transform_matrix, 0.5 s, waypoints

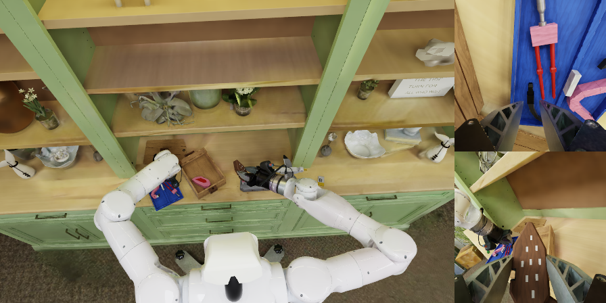R 473 -76 224, 58 74 -34, 61 -68 -42, 40. L 573 293 40, 29 19 -94, -54 84 0, 20. Camera -85 4 1265, 54 -2 -84, -7 -100 -2
right matrix: 0.537 0.609 0.583 0.473 -0.033 -0.676 0.736 -0.076 0.843 -0.415 -0.343 0.224; gripper: 0.040
left matrix: -0.792 -0.537 0.291 0.573 -0.503 0.844 0.189 0.293 -0.347 0.004 -0.938 0.040; gripper: 0.020

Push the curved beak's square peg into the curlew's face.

right matrix: 0.537 0.611 0.582 0.473 -0.033 -0.674 0.738 -0.077 0.843 -0.415 -0.342 0.224; gripper: 0.000
left matrix: -0.796 -0.535 0.282 0.582 -0.502 0.845 0.185 0.299 -0.337 0.006 -0.941 0.013
